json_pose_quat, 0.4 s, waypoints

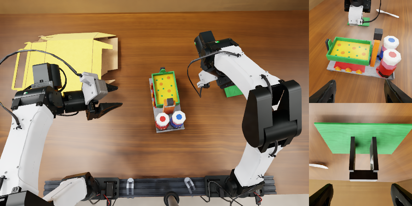R 394 -270 93, 13 -65 -75, 98 19 0, 64. L 269 139 217, 25 -88 -40, -96 -28 1, 52. Camera 61 29 791, 31 -1 -95, -2 -100 0
{"right": {"position": [0.394, -0.270, 0.093], "rotation": [0.274, 0.594, 0.723, -0.224], "gripper": 0.064}, "left": {"position": [0.269, 0.139, 0.217], "rotation": [0.331, 0.671, -0.502, 0.434], "gripper": 0.052}}

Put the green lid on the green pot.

{"right": {"position": [0.389, -0.294, 0.073], "rotation": [0.273, 0.597, 0.720, -0.224]}, "left": {"position": [0.268, 0.139, 0.216], "rotation": [0.329, 0.672, -0.503, 0.432], "gripper": 0.051}}
